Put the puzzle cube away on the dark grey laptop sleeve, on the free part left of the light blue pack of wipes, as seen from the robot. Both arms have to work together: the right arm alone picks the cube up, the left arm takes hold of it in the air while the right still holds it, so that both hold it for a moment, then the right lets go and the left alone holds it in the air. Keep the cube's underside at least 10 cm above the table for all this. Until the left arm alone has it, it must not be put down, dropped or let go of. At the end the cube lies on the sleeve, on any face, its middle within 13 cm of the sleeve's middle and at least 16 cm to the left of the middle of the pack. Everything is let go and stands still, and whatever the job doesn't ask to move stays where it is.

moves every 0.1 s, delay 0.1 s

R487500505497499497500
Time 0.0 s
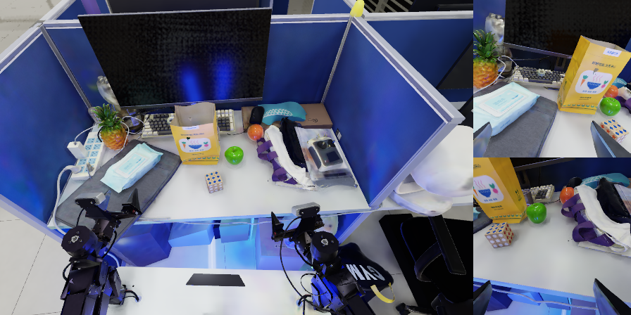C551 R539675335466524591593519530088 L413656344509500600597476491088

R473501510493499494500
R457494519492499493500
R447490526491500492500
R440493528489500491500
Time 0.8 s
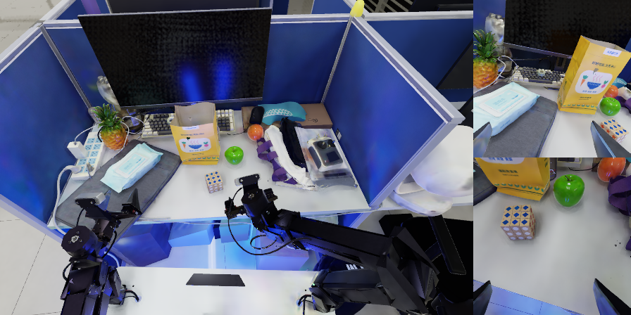C551 R500677352472562574594503534088 L413656344509500600597476491088

R448518527488499490500
R462520525492499494500
R475520521496500497500
R489512512
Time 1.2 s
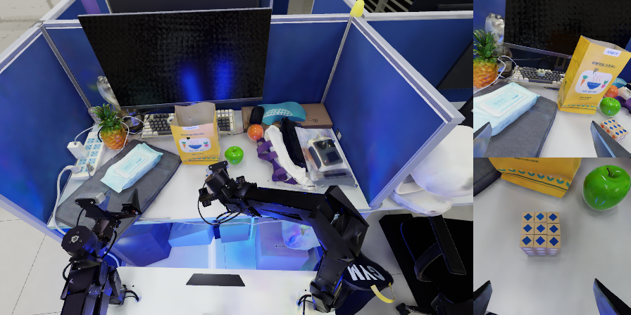C551 R484684363477572566594498535088 L413656344509500600597476491088

R495503504
R498497502
R498497501
R498497501
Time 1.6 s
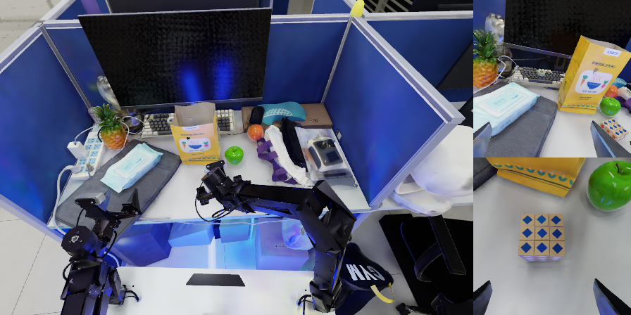C551 R484686364478572565594498534088 L413656344509500600597476491088

R499498500
hold
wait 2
R497507508
R493516516
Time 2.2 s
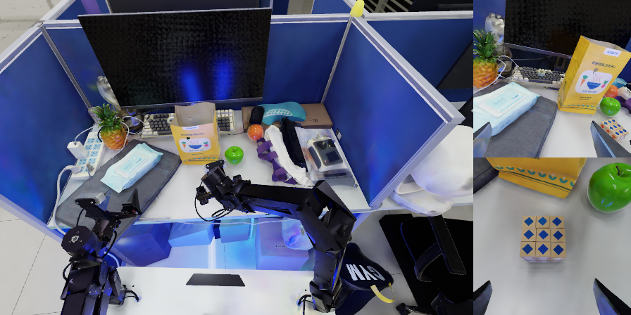C551 R482687365477572566594498534088 L413656344509500600597476491088

R491523522
R490524525
R490521523
R491518520
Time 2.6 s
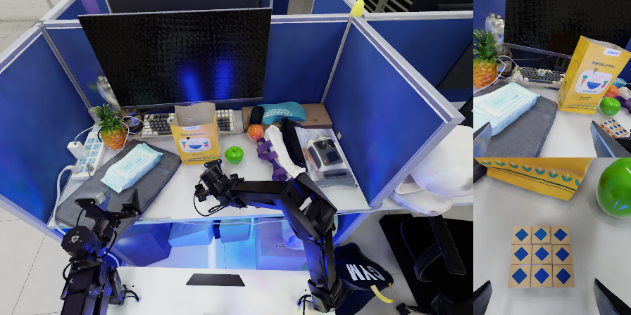C551 R480695373478572566594498533088 L413656344509500600597476491088

R493512514
R495509511
R498504506
R499501503
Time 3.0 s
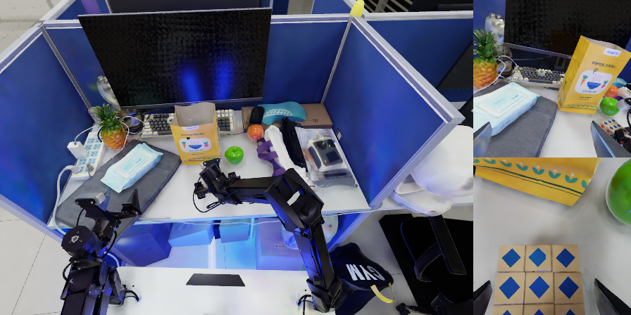C551 R478699377478572566594498534088 L413656344509500600597476491088

hold
hold
hold
hold
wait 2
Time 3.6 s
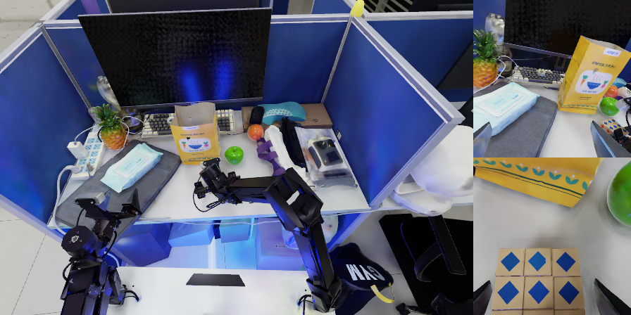C551 R478699378478572566594498534088 L413656344509500600597476491088

hold
R500500500500499500460
R500500500500499500460
R500501500500500500460
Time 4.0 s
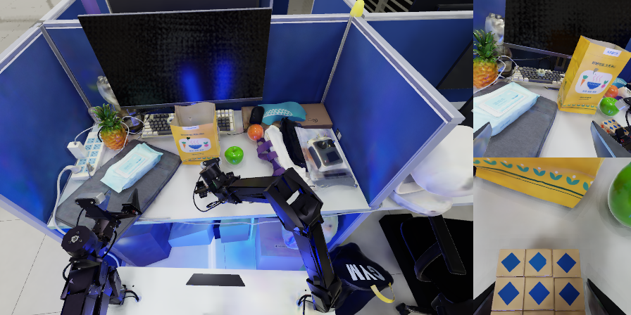C551 R478699378477572566594498535056 L413656344509500600597476491088

R500501499500500500460
R500501499500500500460
R500500499500500500460
R498487498 L503498501498502498500
